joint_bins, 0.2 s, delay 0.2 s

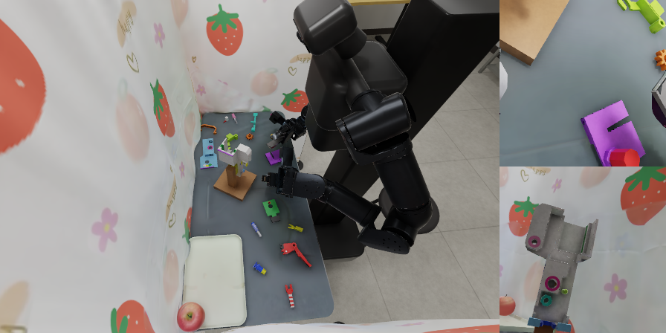R joints 47 -21 17 -96 -76 0 62, 155 -103 141, 74 62 26, 31 3 -95, 48. L joints 33 35 -30 -132 -46 22 -49, 187 60 85, 22 -56 -80, -95 5 -29, 40. Camera 323 575 956, -5 -56 -83, -100 10 0

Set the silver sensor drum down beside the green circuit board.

128 128 128 128 128 128 128 116 112 121 109 135 94 145 95 0
